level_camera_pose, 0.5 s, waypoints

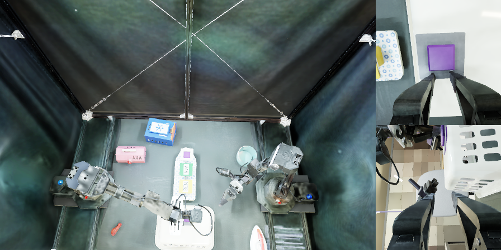R 180 1124 139, -75 0 -66, 1 100 -1, 21. L -10 1126 83, 23 97 -2, -5 0 -100, 19. Camera 1255, 2 90 43, 100 -2 0
R545781285425500434501600499021 L497782271523597498495500400019

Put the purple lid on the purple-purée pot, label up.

R545781285425500434501600499022 L506780270525597498495499400018
